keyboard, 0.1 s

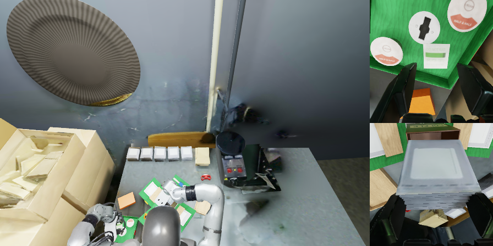R -56 882 321, -1 97 25, -75 -18 63, 66. L -346 1023 202, -1 100 -4, -97 -2 -24, 48. Camera 1071, 1 75 66, 100 -1 0

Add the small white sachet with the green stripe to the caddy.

R> a3 f2 i1 l3 x41
